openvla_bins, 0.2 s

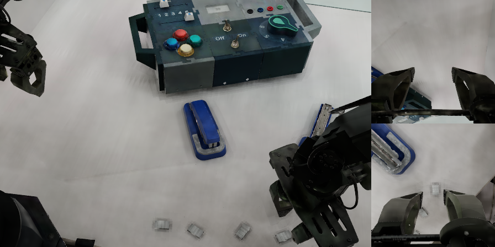R 160 153 545, 0 61 80, 31 76 -58, 34. L -258 -65 557, 7 46 88, -90 -36 25, 68. Camera 567, 0 -61 -80

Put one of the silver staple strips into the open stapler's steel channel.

127 135 133 128 128 128 126 128 128 128 128 128 128 255
